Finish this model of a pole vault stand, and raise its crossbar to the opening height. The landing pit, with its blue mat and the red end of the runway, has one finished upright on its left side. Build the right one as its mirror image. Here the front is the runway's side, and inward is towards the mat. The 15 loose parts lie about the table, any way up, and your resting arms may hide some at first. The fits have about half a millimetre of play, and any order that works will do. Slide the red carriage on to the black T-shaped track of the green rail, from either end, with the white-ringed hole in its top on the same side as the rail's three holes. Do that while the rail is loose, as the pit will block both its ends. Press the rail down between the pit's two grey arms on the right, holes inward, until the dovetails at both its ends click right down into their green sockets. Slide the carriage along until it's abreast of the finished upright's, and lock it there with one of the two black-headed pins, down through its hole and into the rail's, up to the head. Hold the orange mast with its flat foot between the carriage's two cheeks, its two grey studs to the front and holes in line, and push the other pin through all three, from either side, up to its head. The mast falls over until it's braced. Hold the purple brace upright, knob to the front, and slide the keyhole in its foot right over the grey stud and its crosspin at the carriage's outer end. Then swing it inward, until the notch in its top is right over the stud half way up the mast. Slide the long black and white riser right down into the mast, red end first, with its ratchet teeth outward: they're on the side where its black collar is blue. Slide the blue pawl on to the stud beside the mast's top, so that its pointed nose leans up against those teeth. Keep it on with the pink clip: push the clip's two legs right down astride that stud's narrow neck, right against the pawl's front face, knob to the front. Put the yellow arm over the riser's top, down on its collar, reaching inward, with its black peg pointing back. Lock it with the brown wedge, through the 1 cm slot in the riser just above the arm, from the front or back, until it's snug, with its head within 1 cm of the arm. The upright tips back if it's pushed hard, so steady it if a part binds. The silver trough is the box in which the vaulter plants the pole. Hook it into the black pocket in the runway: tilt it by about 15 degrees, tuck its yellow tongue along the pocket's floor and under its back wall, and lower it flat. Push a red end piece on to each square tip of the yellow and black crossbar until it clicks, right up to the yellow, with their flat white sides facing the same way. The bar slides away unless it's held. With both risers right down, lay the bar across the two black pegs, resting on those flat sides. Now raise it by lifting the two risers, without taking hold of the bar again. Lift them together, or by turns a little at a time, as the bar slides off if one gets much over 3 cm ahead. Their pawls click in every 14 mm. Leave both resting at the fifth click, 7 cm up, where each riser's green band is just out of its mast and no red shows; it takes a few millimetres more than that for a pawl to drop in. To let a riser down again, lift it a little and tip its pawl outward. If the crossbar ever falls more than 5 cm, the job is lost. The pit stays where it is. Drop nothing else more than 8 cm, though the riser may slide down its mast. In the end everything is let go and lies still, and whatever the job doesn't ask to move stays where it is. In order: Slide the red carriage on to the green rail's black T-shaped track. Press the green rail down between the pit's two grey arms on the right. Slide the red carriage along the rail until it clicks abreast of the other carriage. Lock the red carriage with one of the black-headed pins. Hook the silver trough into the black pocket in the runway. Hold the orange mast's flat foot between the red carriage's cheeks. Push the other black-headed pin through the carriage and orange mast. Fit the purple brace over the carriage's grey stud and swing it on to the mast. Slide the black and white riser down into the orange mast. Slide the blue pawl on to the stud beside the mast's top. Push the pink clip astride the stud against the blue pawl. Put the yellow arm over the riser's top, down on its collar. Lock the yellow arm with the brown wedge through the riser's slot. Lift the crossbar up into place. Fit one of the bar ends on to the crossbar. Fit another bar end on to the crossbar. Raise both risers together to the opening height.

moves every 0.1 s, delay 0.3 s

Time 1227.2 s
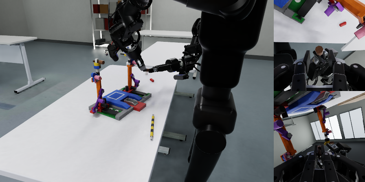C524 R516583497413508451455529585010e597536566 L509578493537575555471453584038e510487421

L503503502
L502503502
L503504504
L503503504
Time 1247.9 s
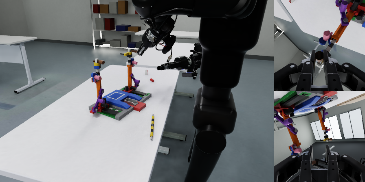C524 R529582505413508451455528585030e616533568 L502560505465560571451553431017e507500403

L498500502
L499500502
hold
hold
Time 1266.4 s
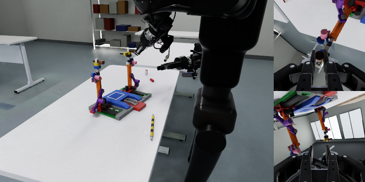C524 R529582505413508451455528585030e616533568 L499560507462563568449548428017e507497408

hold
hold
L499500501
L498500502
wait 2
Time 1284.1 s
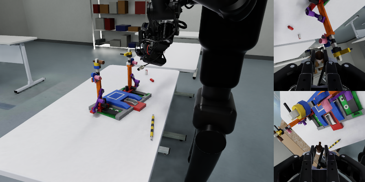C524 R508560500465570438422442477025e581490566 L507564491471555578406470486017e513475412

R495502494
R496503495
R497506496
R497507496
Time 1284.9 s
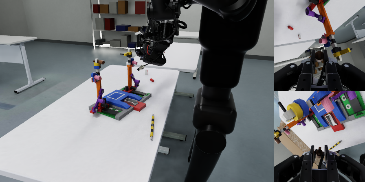C524 R506565497465571438421442478025e576489564 L507564491471555578406470486017e513475412

hold
R499500500500501500475
R499500500500501500475
R500500500500500500488
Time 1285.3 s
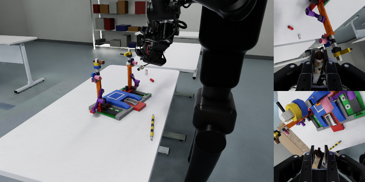C524 R506565496465571438422442477025e576488563 L507564491471555578406470486017e513475412

R500500500500500500495
R500500500500500500495
R500500500500500500495
hold
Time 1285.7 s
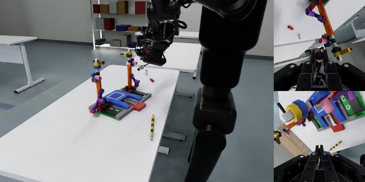C524 R506565496465571438422442478005e576488563 L507564491471555578406470486017e513475412

hold
hold
hold
L500500500500500500514
L500500500500500500512
L500500500500500500509
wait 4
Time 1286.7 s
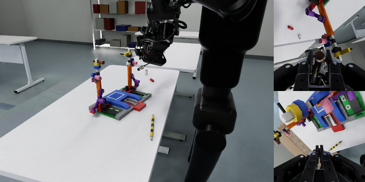C524 R506565496465571438422442478005e576488563 L507564491471555578406470486027e512475411

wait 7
L500500500502501493500
L501500500503502487500
L496498500504501486500
L497498500504501486500
L496498500504501486500
L497499500503502486500
L496499500503502486500
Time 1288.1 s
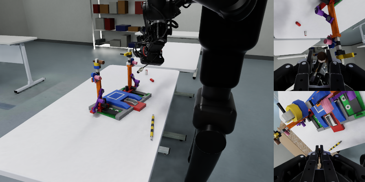C524 R506565496465571439422442478005e576488563 L508564491486556582401491489027e512476405

L497499500504501486500
L497499499502500493500
L498500499
hold
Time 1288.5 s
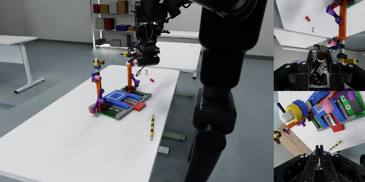C524 R506565496465571439422442478005e576488563 L508564492500554584401513492027e511479400

hold
L499499500500500500472
L499499500500500500472
L499499500501500500484
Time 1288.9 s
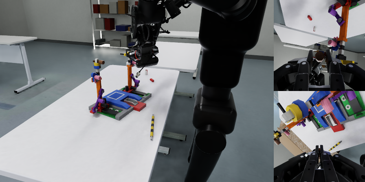C524 R506565496465571439422442478005e576488563 L508564491501554584401514492027e511480399

L500499500501500500484
L500500500500500500484
hold
hold
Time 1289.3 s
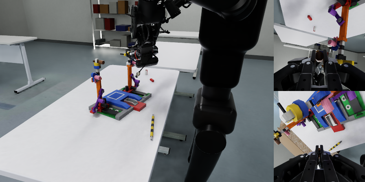C524 R506565496465571438422442478005e576488563 L508564491501553585401514492016e511480399

hold
hold
R501500500500500500523
R501500500500500500523
R500500500500500500517
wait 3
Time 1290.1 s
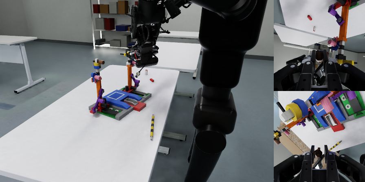C524 R506565496465571438422442478026e576488563 L507564491501553584401514492016e511480399

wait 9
R505491508
R509481516
R510489527503501498500 L500499502501496496490
R510503532507501496500 L499498504502492493490
R508507527507501496500 L501499503502492493490
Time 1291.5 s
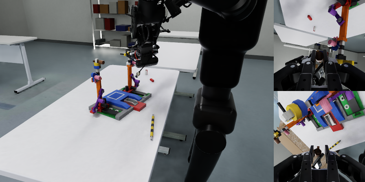C524 R508562499466571438421442477027e578487564 L508564491501554584401514492016e511480399

R506511524507500497505e500488496 L501499503502493494490
R507518527508500496505e496488493 L500498504502492493490
R506518526509500495500 L500498504502491492490
R503511515506500497500 L501499502502495495490
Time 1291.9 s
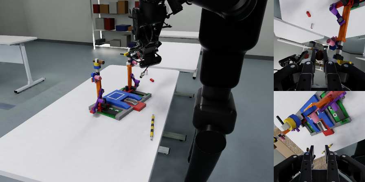C524 R512565511470579446418450473029e582484565 L507563493496551586404523482016e510482398

R504514516506500496500 L501499502502495496490
R507520523508500495500e490494491 L500499503502492494490
R508524527509500494500e488493489 L501498504502492492490
R503512515506499497500 L501499503501495495490
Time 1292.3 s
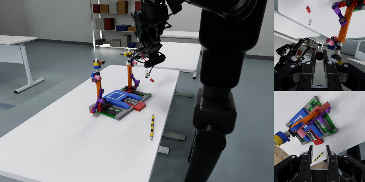C524 R514571520474586455415458468031e580481563 L507563494492550586409532473016e510483398

R504513515506500497500 L501499502501495496490
R507519523509500495500 L501499503502492494490
R508523526510500494500e485499488 L502499504502492492490
R505516515506500496500e486496487 L502500503502495495490e498511494
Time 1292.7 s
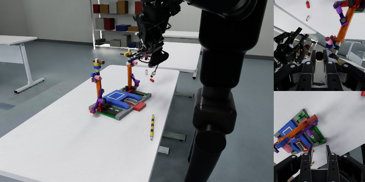C524 R517579530480591465412467465031e576480560 L507562496487549586415540465016e509485398

R503513514506499497500 L501499503502495496490e498513493
R505518522508500495500 L500500502502492493490
R509524527509501494500 L500499503502491492490
R506517516506500496500e486503488 L501499502501495495490
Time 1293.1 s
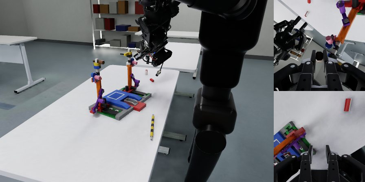C524 R519586539485596475411477462031e572481557 L507562497483548586423548458016e509488397

R507517516506500496500e484503486 L502499503501495495490e499514493
R504518521508499495500 L501499504502492493490e499519492
R507521523508500494500 L501499503503491492490
R506515513505500496500 L501500502501495495490
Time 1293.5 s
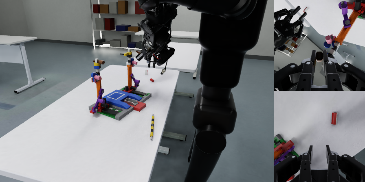C524 R522594548492599486409487461031e568484554 L506561499478548585432555451016e508491396

R505512511504500497500e489506490 L502500503501495495490
R505512514505500497500e488507488 L500499503502493494490e500521495
R504512511505499497500 L502499504502493494490e500525493
R503509506503499498500 L500501501501494495490
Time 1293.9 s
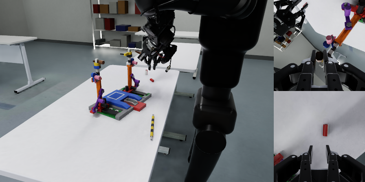C524 R524600556498600495408496461031e563487551 L506561500473548584443562446016e508497395

R502505503 L500499504502493493490
R501502501 L498498507503489490490
Re494499490 L497498507502493494490e501520501
Re493498489 L496500505e502518496
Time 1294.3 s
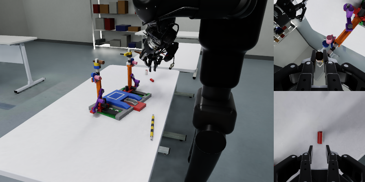C524 R525603559500600500408500460031e561489548 L506560501469549582454568442016e508504394

R498499498 L493502503
L493501503
L494500504
L497500502e501507498
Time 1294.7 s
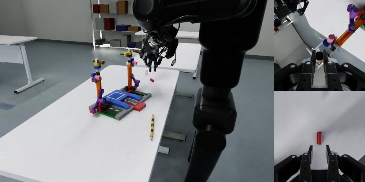C524 R525604559501600500408501460031e559489546 L504560503467549580461571441016e508508395

Re496499493 L499499501e501507497
Re496499494
hold
hold
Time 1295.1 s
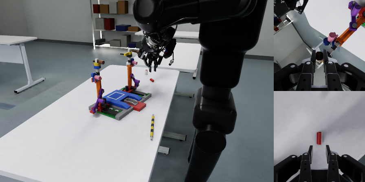C524 R525604560501600500408501460031e559489546 L503560504467549581461571441016e508510395

hold
hold
L498500500
L497501501
L497501501
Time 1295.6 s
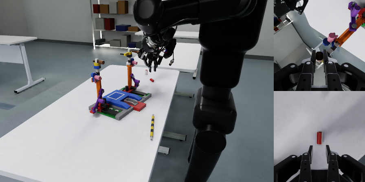C524 R525604560501600500408501460031e558489545 L503560504467549581461571441016e508510395

L498500502
hold
Le501506498
L502499501e501506498
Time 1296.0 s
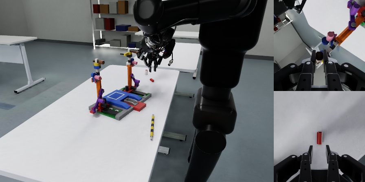C524 R525604560501600500408501460031e558489545 L501560504466549580461570440016e508511395

hold
hold
hold
L501499501
